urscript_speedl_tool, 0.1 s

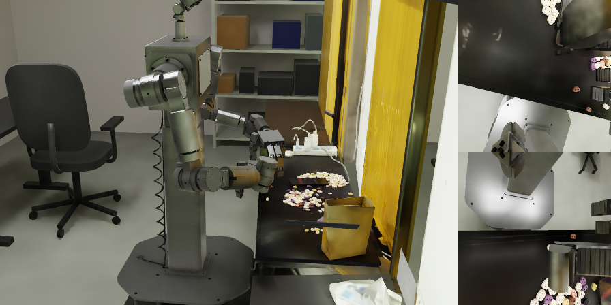R 81 791 1764, -28 95 14, -58 -5 -82, 124, tips -60 -28 152, -100 -166 147, -81 -194 141, -6 -90 64. L 160 791 2006, -26 97 0, 63 16 -76, 123, tips -62 50 146, -91 186 128, -72 217 120, -11 105 31. Base. Camera 856, 0 34 94, 100 0 0

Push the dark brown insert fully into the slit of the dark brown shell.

speedl(in_tool([0.028, 0.016, 0.074, 0.13, 0.22, 0.03]), a=5) # right
rq_move(0) # right
set_thumb([0.000, 0.000, 0.000]) # right
set_index([0.000, 0.000, 0.000]) # right
set_middle([0.007, 0.009, 0.003]) # right
set_ring([0.000, 0.000, 0.000]) # right
speedl(in_tool([-0.027, 0.024, 0.012, -0.26, 0.32, -0.67]), a=5) # left
rq_move(10) # left
set_thumb([0.000, 0.000, 0.000]) # left
set_index([0.000, 0.000, 0.000]) # left
set_middle([0.000, 0.000, 0.000]) # left
set_ring([-0.003, 0.000, -0.009]) # left
set_base([0.000, 0.000, 0.00])
